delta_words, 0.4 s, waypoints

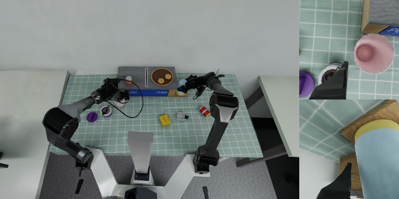R 233 839 625, -51 77 39, -60 0 -80, 80. L -177 797 500, -2 92 39, 100 -1 9, 93. Camera 914, 1 85 52, 100 -2 0

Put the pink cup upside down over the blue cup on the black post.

R right 21 up 31 near 16 tipaway 0 open 1 L open 1
